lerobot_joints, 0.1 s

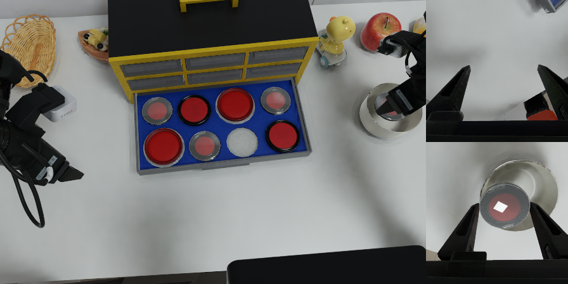R joints 2 109 -92 63 5 -27, 332 -312 88, 13 9 -99, 48 -88 -2, 61. L joints -6 94 -86 73 -6 34, 248 292 135, 12 -12 -99, -65 -76 2, 84. Camera 74 50 656, 34 -2 -94, -7 -100 0
{"right_j1.pos": 1.7, "right_j2.pos": 109.5, "right_j3.pos": -92.0, "right_j4.pos": 63.0, "right_j5.pos": 5.4, "right_j6.pos": -26.8, "right_grip.pos": 67, "left_j1.pos": -6.1, "left_j2.pos": 94.1, "left_j3.pos": -86.3, "left_j4.pos": 72.5, "left_j5.pos": -5.7, "left_j6.pos": 34.0, "left_grip.pos": 92}

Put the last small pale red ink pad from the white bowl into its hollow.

{"right_j1.pos": 15.0, "right_j2.pos": 107.5, "right_j3.pos": -91.2, "right_j4.pos": 63.6, "right_j5.pos": 3.0, "right_j6.pos": -17.1, "right_grip.pos": 49, "left_j1.pos": -6.1, "left_j2.pos": 94.1, "left_j3.pos": -86.3, "left_j4.pos": 72.5, "left_j5.pos": -5.7, "left_j6.pos": 34.0, "left_grip.pos": 91}
